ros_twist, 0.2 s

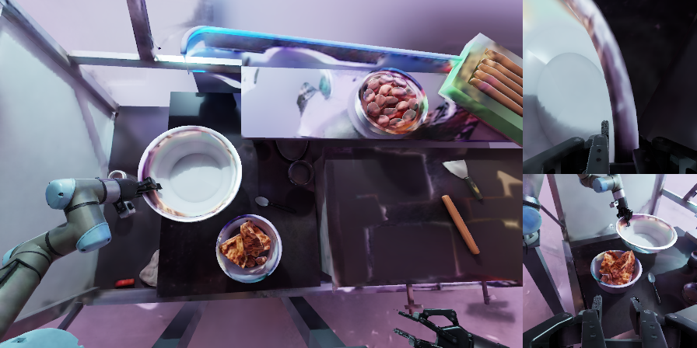R 251 -350 413, 27 72 -64, 94 -35 0, 34. L 624 337 95, 19 -44 -88, -39 79 -48, 17. Camera 473 18 993, 22 -8 -97, -2 -100 8

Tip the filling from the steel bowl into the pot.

right_twist: {linear: {x: 0.000, y: 0.000, z: 0.000}, angular: {x: 0.00, y: 0.00, z: 0.00}}
right_gripper: {position: 0.034}
left_twist: {linear: {x: 0.001, y: 0.005, z: -0.011}, angular: {x: -0.06, y: -0.05, z: 0.00}}
left_gripper: {position: 0.000}
